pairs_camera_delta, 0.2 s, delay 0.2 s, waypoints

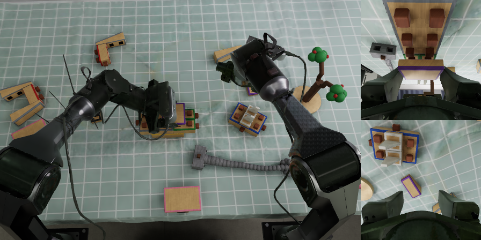R 169 -106 822, 13 9 99, -92 -36 16, 56. L -22 -17 823, 65 27 71, -4 -92 38, 63. Camera 856, 0 -38 -93

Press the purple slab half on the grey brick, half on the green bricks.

R: position x=+0 y=+0 z=+1 rotation rx=-0.3 ry=-0.4 rz=-0.4 grip=+1 | L: position x=-3 y=+3 z=+6 rotation rx=-0.6 ry=-0.1 rz=+0.2 grip=-41
